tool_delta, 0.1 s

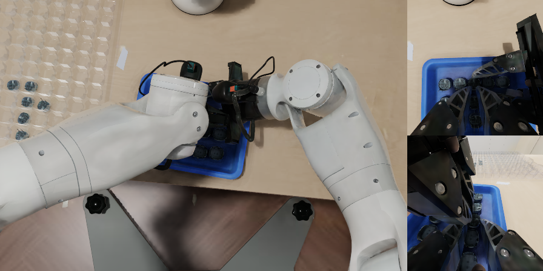R 2 852 207, -77 64 3, 4 0 100, 26. L -9 833 196, 8 97 25, 98 -3 -21, 8. Camera 869, 2 98 18, 100 -2 0

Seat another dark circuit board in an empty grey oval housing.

R500500500500500500496 L500503500500500500497
